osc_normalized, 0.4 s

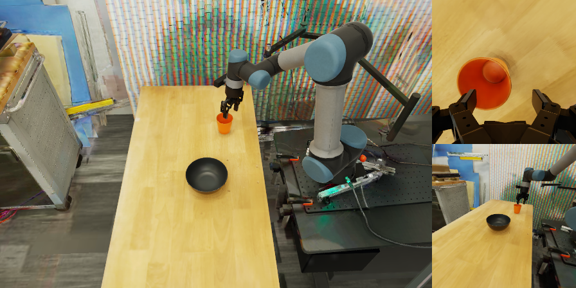R 425 -291 102, 7 9 -99, -67 -74 -12, 71. Camera 542 789 1140, -3 -65 -76, -100 4 0

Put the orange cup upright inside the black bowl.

[0.005, -0.009, -0.055, 0.000, 0.000, 0.000, -0.34]
